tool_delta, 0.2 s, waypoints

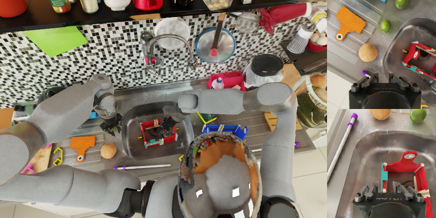R -28 1003 487, -48 87 -12, -27 -1 96, 35. L -208 825 410, 0 100 0, 77 0 64, 22. Camera 1127, 0 84 55, 100 0 0

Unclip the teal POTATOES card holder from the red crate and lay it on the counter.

R500500501500500500501 L500500500500500500501
